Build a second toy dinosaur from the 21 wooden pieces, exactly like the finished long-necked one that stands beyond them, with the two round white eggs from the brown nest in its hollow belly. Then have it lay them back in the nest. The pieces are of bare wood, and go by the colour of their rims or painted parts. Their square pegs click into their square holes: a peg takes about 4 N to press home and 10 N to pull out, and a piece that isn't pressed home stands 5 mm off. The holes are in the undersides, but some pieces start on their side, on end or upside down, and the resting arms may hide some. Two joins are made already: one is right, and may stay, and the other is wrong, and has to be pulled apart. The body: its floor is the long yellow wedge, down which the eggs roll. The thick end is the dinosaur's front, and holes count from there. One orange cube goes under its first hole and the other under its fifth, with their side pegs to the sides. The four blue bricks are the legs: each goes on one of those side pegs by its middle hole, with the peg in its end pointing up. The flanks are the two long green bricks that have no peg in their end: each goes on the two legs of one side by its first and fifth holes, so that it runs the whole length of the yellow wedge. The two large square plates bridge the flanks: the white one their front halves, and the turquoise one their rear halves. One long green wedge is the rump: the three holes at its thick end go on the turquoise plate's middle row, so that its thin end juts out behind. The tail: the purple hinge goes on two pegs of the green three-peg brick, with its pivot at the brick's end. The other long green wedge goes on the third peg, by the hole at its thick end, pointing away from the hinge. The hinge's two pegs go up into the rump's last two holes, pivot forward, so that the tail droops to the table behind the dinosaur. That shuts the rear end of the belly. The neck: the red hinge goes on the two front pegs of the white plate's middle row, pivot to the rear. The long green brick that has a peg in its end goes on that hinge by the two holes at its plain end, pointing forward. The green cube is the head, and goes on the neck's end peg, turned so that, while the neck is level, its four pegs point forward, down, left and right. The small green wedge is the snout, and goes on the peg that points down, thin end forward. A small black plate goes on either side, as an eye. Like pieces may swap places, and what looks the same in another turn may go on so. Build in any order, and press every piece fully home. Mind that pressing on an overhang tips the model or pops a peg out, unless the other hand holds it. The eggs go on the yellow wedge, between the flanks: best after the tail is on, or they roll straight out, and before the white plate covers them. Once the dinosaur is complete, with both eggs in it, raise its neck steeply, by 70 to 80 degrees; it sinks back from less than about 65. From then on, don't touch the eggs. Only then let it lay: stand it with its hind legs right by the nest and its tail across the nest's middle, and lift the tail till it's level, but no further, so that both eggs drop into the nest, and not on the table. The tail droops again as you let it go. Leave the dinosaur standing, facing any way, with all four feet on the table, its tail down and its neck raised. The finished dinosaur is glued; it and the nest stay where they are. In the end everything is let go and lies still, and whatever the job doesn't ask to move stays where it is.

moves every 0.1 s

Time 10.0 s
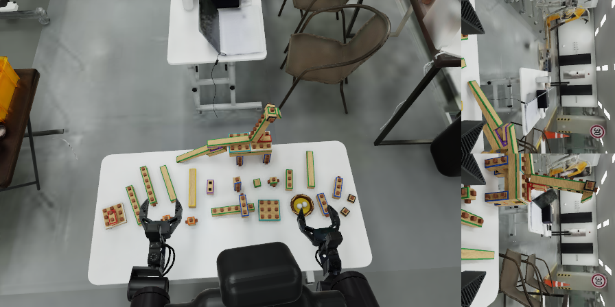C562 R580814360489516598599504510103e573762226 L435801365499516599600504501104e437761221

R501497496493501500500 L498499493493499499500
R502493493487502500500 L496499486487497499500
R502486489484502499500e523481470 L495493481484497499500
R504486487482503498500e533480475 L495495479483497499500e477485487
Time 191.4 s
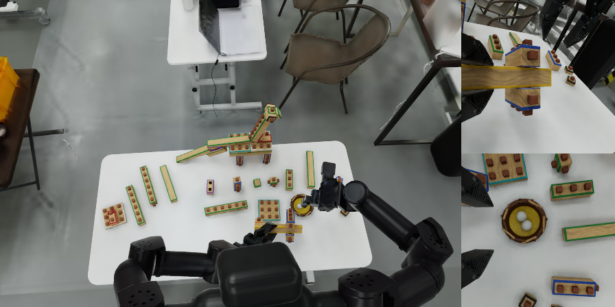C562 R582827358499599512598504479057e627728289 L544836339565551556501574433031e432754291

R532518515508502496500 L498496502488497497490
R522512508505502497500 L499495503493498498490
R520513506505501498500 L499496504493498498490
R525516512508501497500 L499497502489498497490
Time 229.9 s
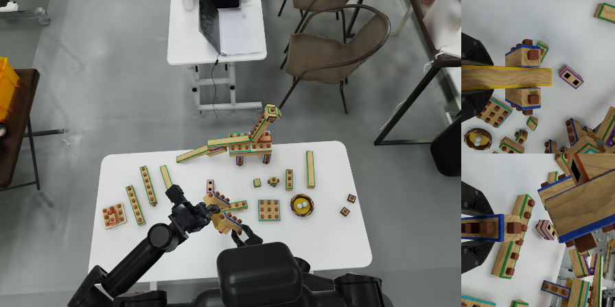C562 R505845343457550575585495552031e596763266 L484812348531590530571456555031e407751264

R509480494504505493490 L518490501496489496490
R517480494507508488490 L518489502494485496490
R517477494508509488490 L526486502493484494490
R517479493507509488490 L525486502493484494490
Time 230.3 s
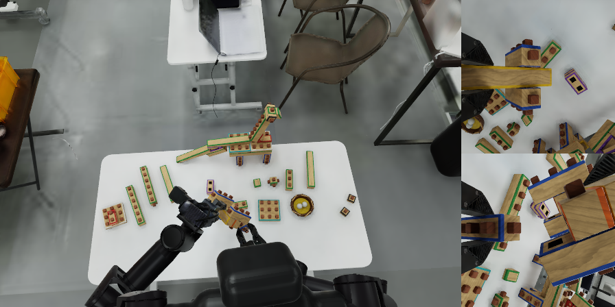C562 R512837343473547584588478541031e600762264 L490808349530591529556458572031e416758264

R516480493507509487490 L526486502494484494490
R516480493508509487490e494503488 L526486502494484495490
R515480493508509488490e491505487 L527487501493484495490e529508516
R517480494507510488490 L526486502493484494490e526504520
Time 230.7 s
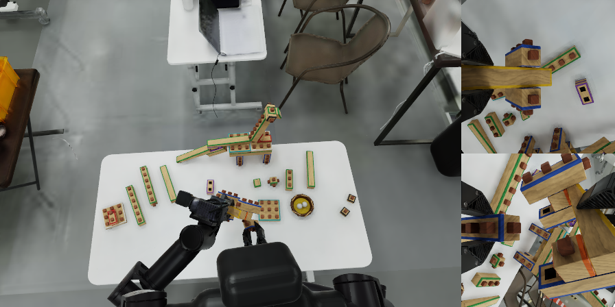C562 R520828341493539592586456525031e598762261 L499803350530591527533463587031e430764267

R517479496508510487490 L524485504494484496490
R516478496508510487490 L525486504494484496490
R516479496508510488490 L525486506495486496490
R516479496508510488490e483506480 L523486508495485497490
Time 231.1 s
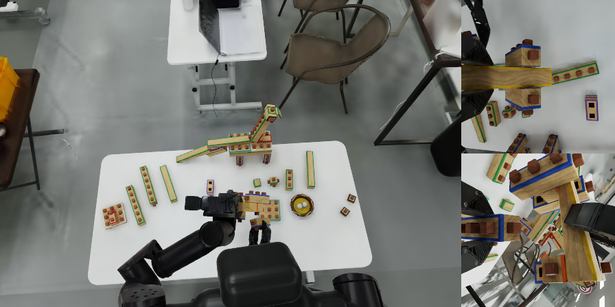C562 R529817341516524596577437503031e594764258 L509799350530592524504474596031e435760284

R516480498507510488490e481506477 L523503509496488498490e518485535
R516485496505510489490 L521515513499493499490
R511489498504507493490 L513517507498496499490
R505494502502503496490e489502486 L509517504
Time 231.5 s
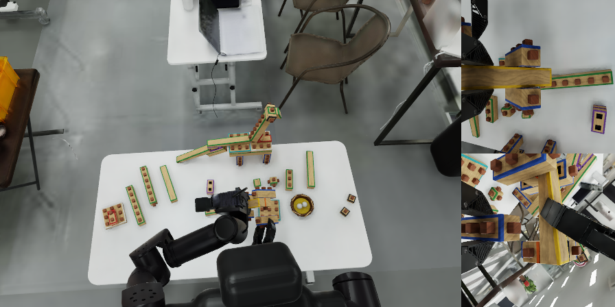C562 R534811342528513595568427490031e588766253 L516804354530592524494476597031e442757291

R502496504501501498490e489501484 L506517506e503499503
R503499501500502499490 L505517503e501497505
R502499502 L502511504
R501498503501501499490 L501509505
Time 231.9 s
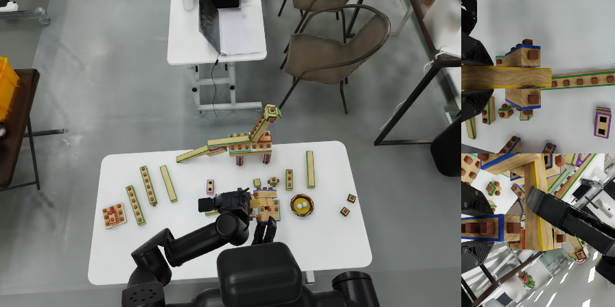C562 R535810343530512595567426489031e586766249 L518809355530592524494477597031e443757291

R500498502e491501490 L503508503
R500497502e490501488 L502507502
R501501498499502500490 L502507502
R501500500 L502507502e500497504
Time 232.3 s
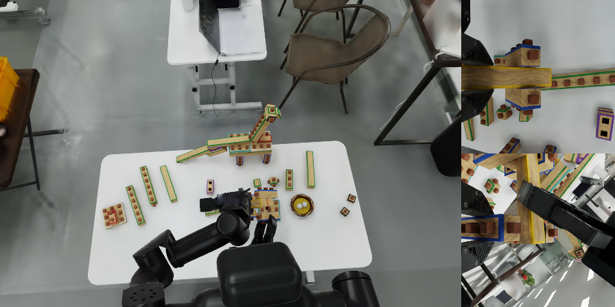C562 R536809344531511594566426487031e584766247 L519813356530592524494477597031e444758291

R500498502501501499490 L502507502e500497505
R501499501 L500503503
Re497500496 L499501502
Re497500495
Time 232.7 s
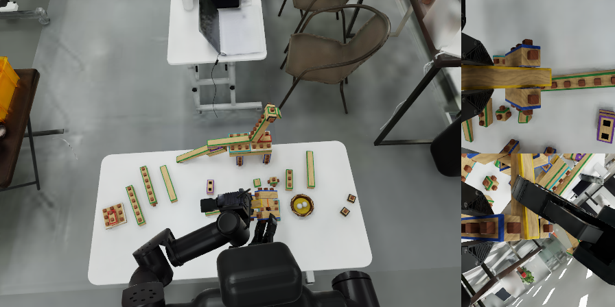C562 R536809345531510594565425486031e583767247 L519814356530592524493477597031e444757291

R499501498
R499501498
R499501498
R499501498
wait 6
R501499500
R502499501499500500490
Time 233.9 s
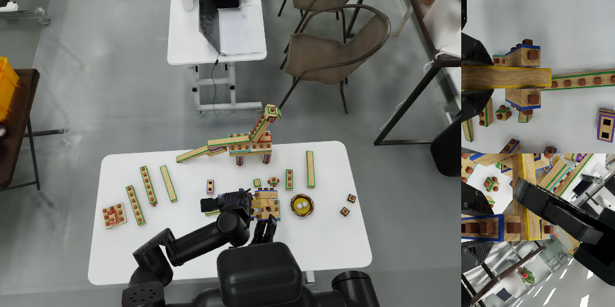C562 R536809345532510594565425486031e582767246 L519814357530592524494477597031e444757291

R502498502
R502499503
R501500502
R501500502
R501500502
R501500502
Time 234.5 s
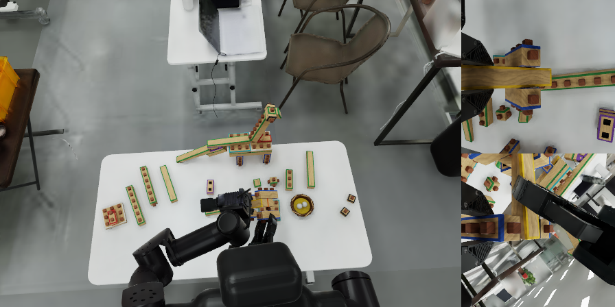C562 R536809345532511594565425487031e583767246 L519814357530592524494477597031e444757291

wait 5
R500500501
R500500502
R500499502
R500499502
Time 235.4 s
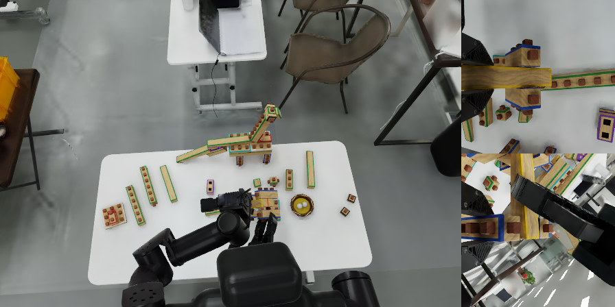C562 R536808346532511594565425487031e583767246 L519814357530592524494477597031e444757291

R500500502
R500500503
R500499503e495501497
R500499502e495500497
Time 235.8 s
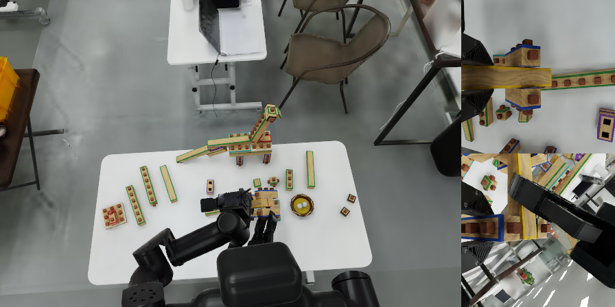C562 R536808348531511594565425487031e582767246 L519814357530592524494477597031e444757292

hold
hold
hold
R499499502501501499490
R499498504
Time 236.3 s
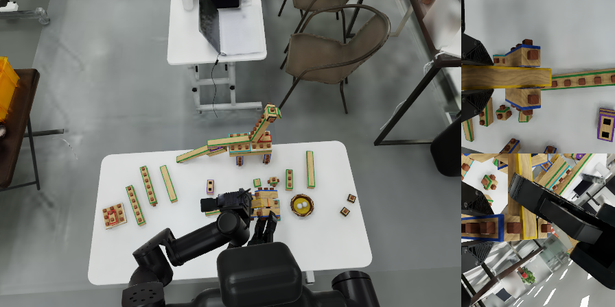C562 R536808348532511594564425487031e581767246 L519814357530592524494477597031e444757292

R499497506502500500490
R499496507
R499496507
R499494508
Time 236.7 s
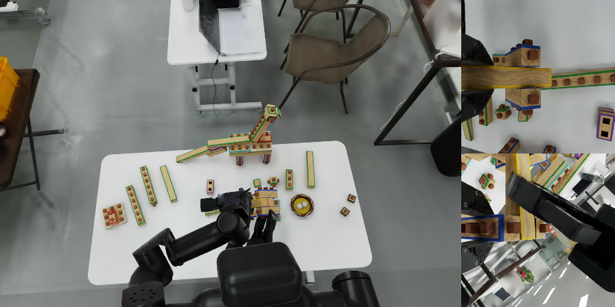C562 R536808349532510594564425486031e581767247 L519814357529592525493476597031e443757292

R499493509502500500490
R498493509
R498492510503499501490 L501501498
R499491511504499501490 L502502496
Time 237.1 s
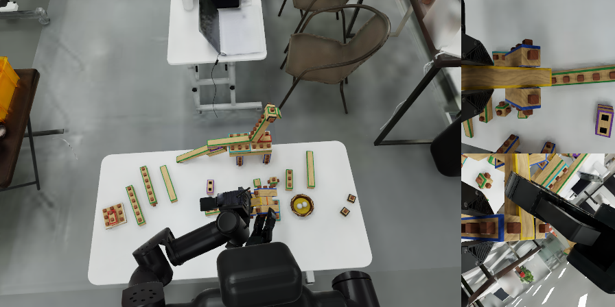C562 R535807351532509594565425486031e581767248 L518813358529592526493475597031e443757292

R500500500500500500490 L502502495
R500500500500500500490 L503503493
R500499500 L503503493
L502502495
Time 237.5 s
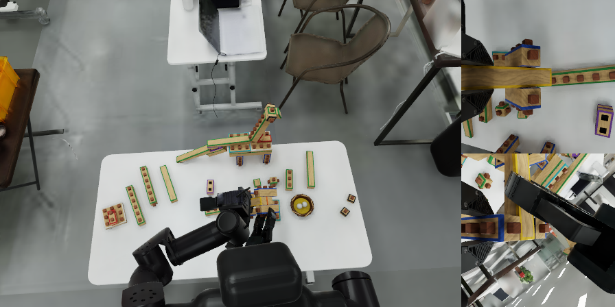C562 R535807351531509594565425486031e581767248 L518813358529592526493475597031e443757292

R500500498 L503502495
R501501496499500500490 L503502495
R501502495 L502502496
R501502494498501500490 L502501497
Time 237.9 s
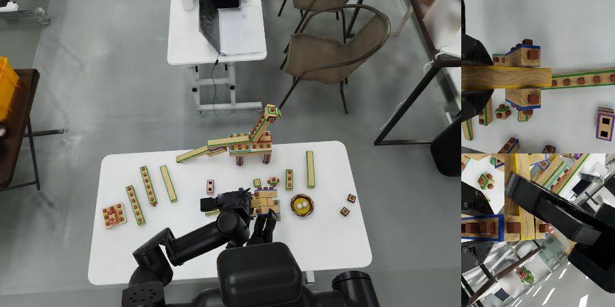C562 R536808349532510594565425486031e581767247 L519814357529592524493477597031e444757292

R502502493
R501502494
R500501497 L500499502
R500501498 L499498503
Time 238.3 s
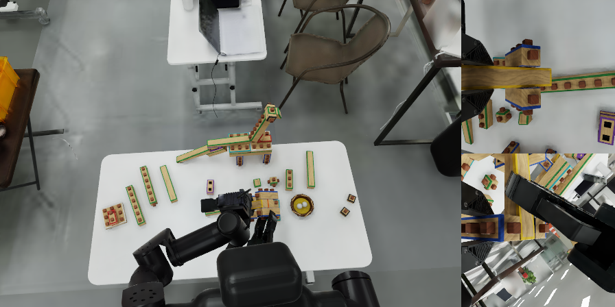C562 R536808348533511594564425487031e581767246 L520814356530593523494478597031e444757292

L499498503
L499499503
L499499504
L499499504
L499498504
L499498504
L499498504
L499498504
L499498504
R500500500499500500517 L499498504
R500499501500500500517 L498498504
R497498491498500501515 L495496518501500501490
R494497481496500502507 L495494528500502502490
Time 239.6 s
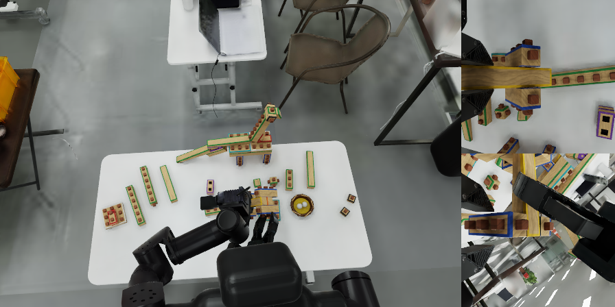C562 R536808345533513594565425488046e581767245 L518814360529593524495477597031e443756293

R493498481497500503500 L495492528
R503500498493500506500 L484499510502505505490
R512500513489500509500 L473508493502510510490
R514495516493501507500 L475510491501509509490e476490506
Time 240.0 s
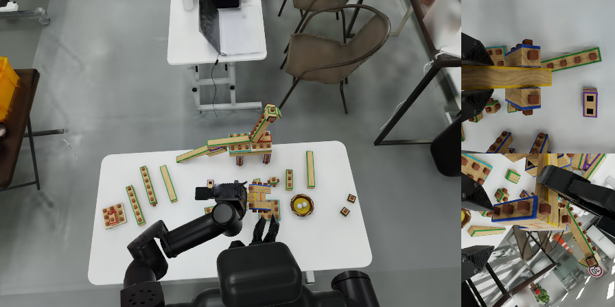C562 R537808344531526591571430497047e584766242 L511814363522594524504475597031e439753296

R515496513493502507500 L476508490502509508490e476489505
R516500512490502509500 L471507488503510510490
R516496512493502508500 L473509487501508509490
R517496509493503508500 L474510485501509509490
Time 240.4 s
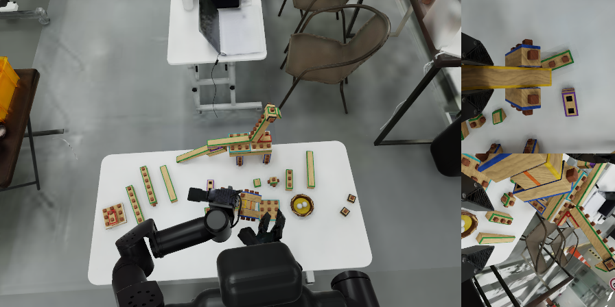C562 R542809348529541586578438504047e586765242 L501817359514596525519473594031e430749297

R519499506490504509500 L471510485502511510490
R517496507493504508500 L474511485501509509490
R517496506493505508500 L473510486501509509490
R518498504491505510500 L471511484502510510490
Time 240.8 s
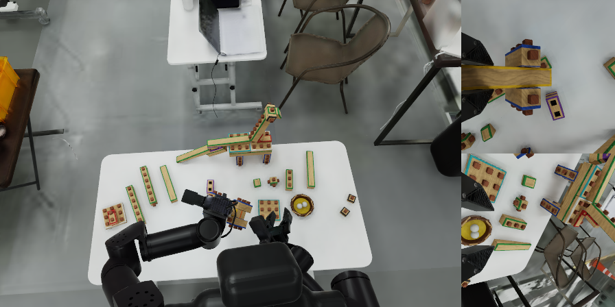C562 R548809349527556578585448508047e586765241 L490820355505596527535473590031e422746295

R517495505493505508500e500501504 L473511485501508509490
R518496503493505508500e499501505 L474511484501509509490e483488500
R521496505492505509500 L471510484502511510490e481486500
R519495506494505508500 L472509487501509510490
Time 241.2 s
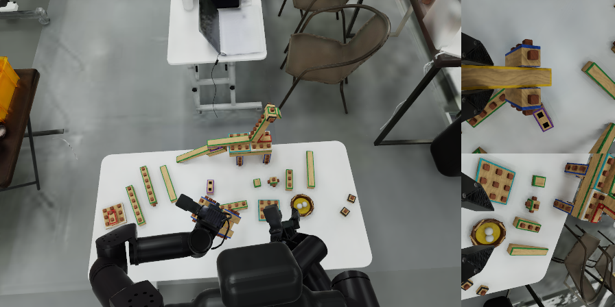C562 R555809349524569569591460508047e584766242 L480824349495596529550477584031e415742294

R518495504494506508500 L472510486501508510490
R519496501492506510500 L470510484502510510490
R518494503495506509500e495503511 L473511483500508509490
R519494503495506509500e495503513 L472511484501508509490
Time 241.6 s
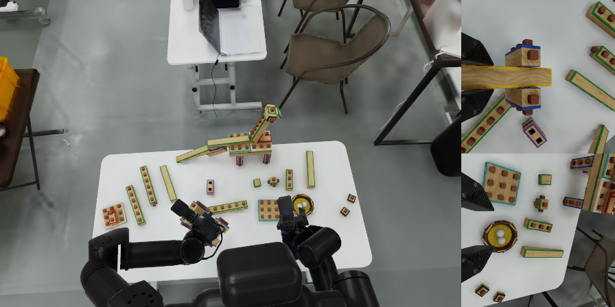C562 R560809348519579559596472506047e581767244 L469828344487593533562481576031e410739291

R524497501492506509500 L470510485502510510490
R520496503494506508500 L472511484500508509490
R525496501494507507500 L473511484500508509490
R527497498493508509500 L470511484502510511490
